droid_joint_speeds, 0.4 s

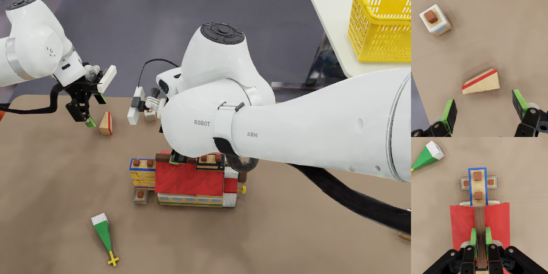R joints 20 12 23 -111 9 133 -51, 454 56 147, 0 27 -96, 100 -1 0, 15. L joints 0 27 -5 -97 -15 123 101, 659 308 56, -3 -25 -97, -99 10 1, 84. Camera 12 -32 778, 62 3 -78, 4 -100 0

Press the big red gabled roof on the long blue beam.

[0.00, 0.01, -0.01, -0.02, 0.00, 0.03, -0.01, 1.00, 0.00, 0.00, 0.00, 0.00, 0.00, 0.00, 0.00, 0.05]
